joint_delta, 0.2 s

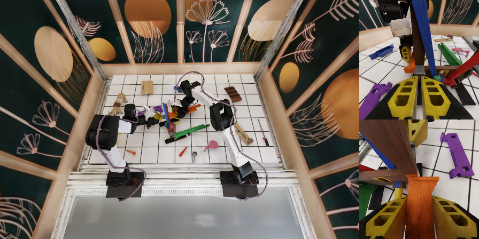R joints 31 145 126 -68 -44 -76, 378 41 58, -30 63 -72, 94 32 -12, 38. L joints -5 102 34 35 61 29, 338 126 94, 32 -91 -26, -95 -33 0, 3. Camera -182 3 951, 51 1 -86, -1 -100 -1

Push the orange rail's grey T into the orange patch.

R497572627383488489462 L501500500500500500499
